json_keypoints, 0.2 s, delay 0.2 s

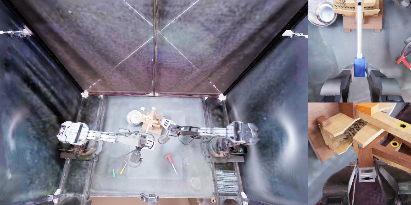R 167 -56 140, 50 57 -65, 17 68 72, 22. L 14 54 225, 21 -5 -98, -28 -96 -1, 19. Camera -165 3 1142, 42 -1 -91, 1 -100 1
{"right": {"points": [106.5, -123.9, 218.0, 163.1, -70.0, 124.5, 170.1, -41.6, 154.5]}, "left": {"points": [-11.0, 60.3, 342.5, 8.5, 35.1, 225.1, 19.6, 72.9, 225.4]}}

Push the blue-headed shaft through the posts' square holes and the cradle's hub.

{"right": {"points": [106.4, -123.8, 218.0, 164.0, -65.8, 128.9, 169.0, -45.8, 150.0]}, "left": {"points": [-4.2, 58.9, 345.8, 17.1, 37.1, 228.9, 24.5, 64.1, 228.5]}}
